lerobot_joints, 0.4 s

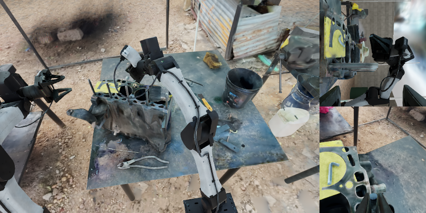R joints 22 126 142 -48 -22 -29, 524 -33 330, 59 64 -49, 80 -56 23, 9. L joints 11 111 89 20 86 -89, 474 231 323, 26 -96 0, 1 0 100, 65. Camera -90 -86 799, 63 -9 -77, -14 -99 0
{"right_j1.pos": 21.8, "right_j2.pos": 126.0, "right_j3.pos": 142.2, "right_j4.pos": -48.1, "right_j5.pos": -22.4, "right_j6.pos": -28.6, "right_grip.pos": 9, "left_j1.pos": 10.6, "left_j2.pos": 110.8, "left_j3.pos": 89.1, "left_j4.pos": 20.3, "left_j5.pos": 85.5, "left_j6.pos": -89.0, "left_grip.pos": 66}

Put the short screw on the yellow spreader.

{"right_j1.pos": 27.4, "right_j2.pos": 130.7, "right_j3.pos": 141.4, "right_j4.pos": -40.0, "right_j5.pos": -22.1, "right_j6.pos": 1.9, "right_grip.pos": 0, "left_j1.pos": 10.6, "left_j2.pos": 110.8, "left_j3.pos": 89.1, "left_j4.pos": 20.3, "left_j5.pos": 85.5, "left_j6.pos": -89.0, "left_grip.pos": 66}
